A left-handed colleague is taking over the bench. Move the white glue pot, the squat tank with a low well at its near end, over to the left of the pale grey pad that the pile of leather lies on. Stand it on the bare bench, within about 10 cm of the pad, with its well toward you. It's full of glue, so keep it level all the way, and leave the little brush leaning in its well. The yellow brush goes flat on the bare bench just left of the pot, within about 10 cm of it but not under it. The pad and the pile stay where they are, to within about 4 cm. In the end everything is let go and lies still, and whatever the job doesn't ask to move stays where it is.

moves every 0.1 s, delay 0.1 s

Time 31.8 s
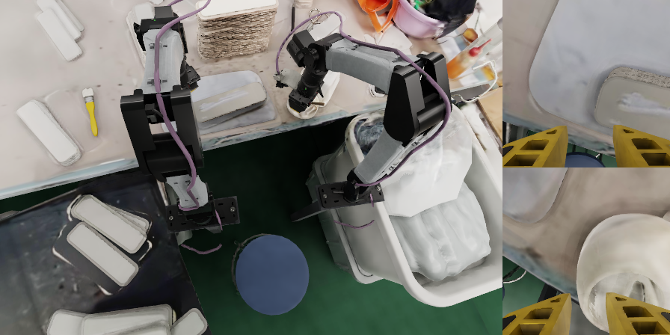C572 R550676361499600504554497584023 L460662354492599510578501563032

R502462491497500500500 L520498500499496499500
R508464488497502501500 L524497498499494499500
R514464487497504501500 L530496498498493499500
R516455490499506503500 L540495498497493498500
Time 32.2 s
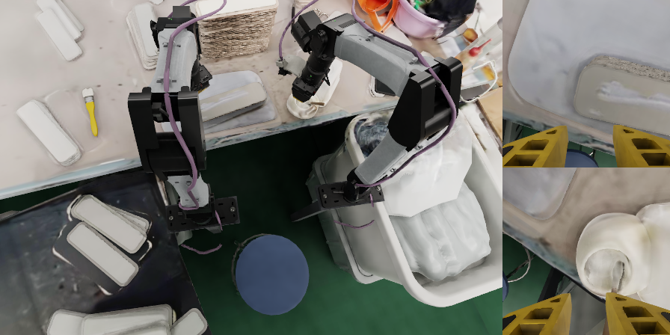C572 R550663361498600505554497584023 L468662355492599510577500564032

R512462494500505503500 L530494498498494498500
R521469493500507504500 L528494500498492498500
R530477491500508505500 L531494500498491498500
R538477491501510506500 L538494501497491498500
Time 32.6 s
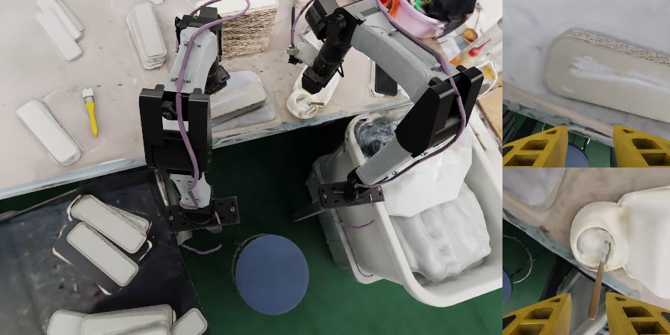C572 R555653362497600508560495580023 L480661355493599508574499567032

R528482491501506505500 L531495500497493499500
R526488490500504505500 L529495499497492499500
R529493491500504506500 L530495498497491498500
R536493491500506507500 L537494499497491498500
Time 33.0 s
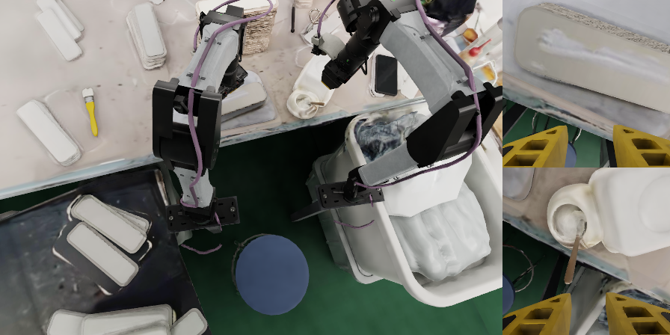C572 R567646362494599513569494572023 L491660356494600507571499570032

R529492493501504506500 L531495499497493498500
R526491493502503506500 L531495499496493498500
R527492493502503507500 L532495498496492498500
R533492493502504507500 L538495498496491498500
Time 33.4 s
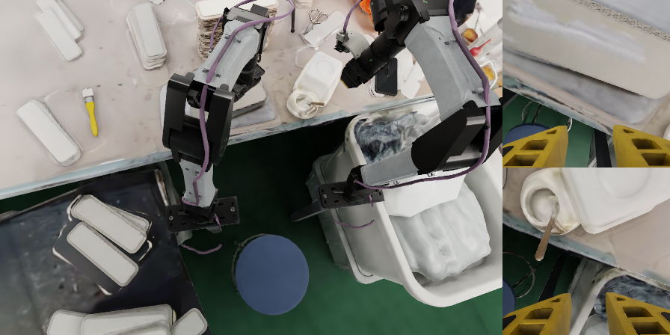C572 R579644361492598517576495565023 L503659357495600507568499573032

R526493494502503506500 L532496496496493498500
R521493494503501506500 L532496495495493498500
R521492495503501507500 L533496496495492499500
R527491495503503508500 L539495497495491499500
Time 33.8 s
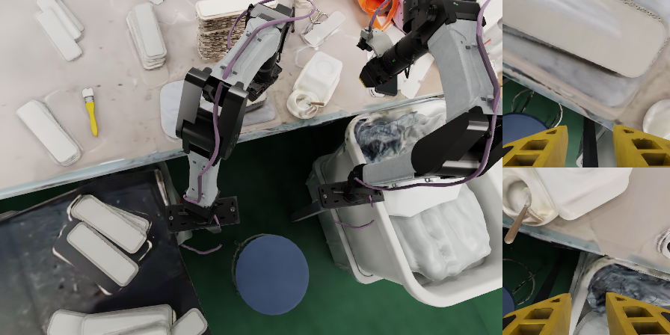C572 R591642361491597521582495558023 L515658357496600506564498576032

R519492496503502507500 L530497495495493499500
R511491498503499506540 L529498494494493499500
R507489500504498506540 L529498495494492499500
R511488500505500506540 L537498497494492499500
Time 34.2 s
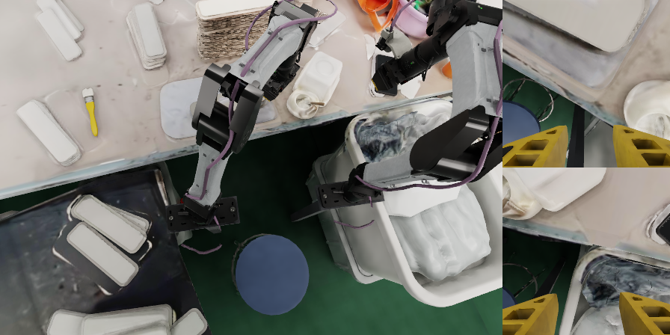C572 R600641360489597523585497552052 L526657358498600505561498580032

R509491500504500505532 L529499494495494499500
R506493500503499505522 L527503493494494500500
R504492501503499505507 L523504495494493500500
R504492502503499505500 L524504498494494500500
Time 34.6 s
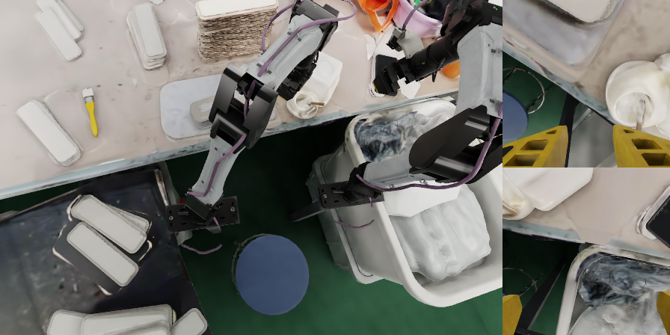C572 R605639360488596526587498549093 L538657359500600504557497582032

R504493502503499505500 L521508497494495500500
R502495502502498505500 L517508495494497501500
R500497502502498505500 L512507496495498501500
R500497502502498504500 L509507497496498501500
